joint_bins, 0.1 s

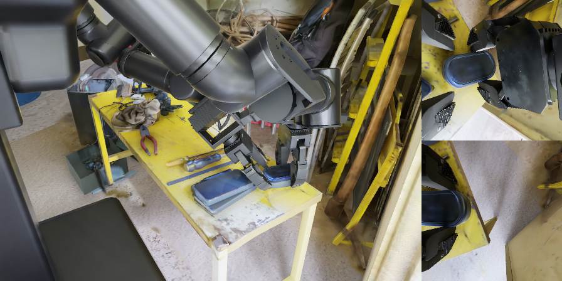R joints -45 -22 44 -52 -116 50 -68, 471 -198 7, 0 0 -100, -37 -93 0, 62. L joints -35 3 -72 -72 54 33 33, 426 -177 12, 54 -39 -75, -58 -81 0, 76. Camera -86 -667 535, 47 72 -51, 84 -55 0

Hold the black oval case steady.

128 128 128 128 128 128 128 172 127 127 127 130 128 127 128 227
